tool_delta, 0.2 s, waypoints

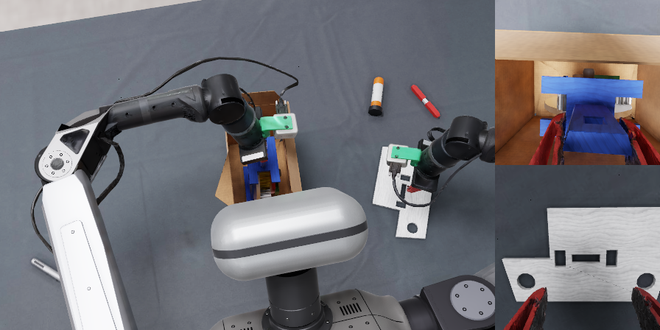R 369 1183 438, -16 99 4, 25 0 97, 59. L 29 1061 452, 33 94 2, 11 -2 -99, 36. Camera 1287, 0 93 37, 100 0 0

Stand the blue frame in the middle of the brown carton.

R500500500500500500501 L502498498501502500464
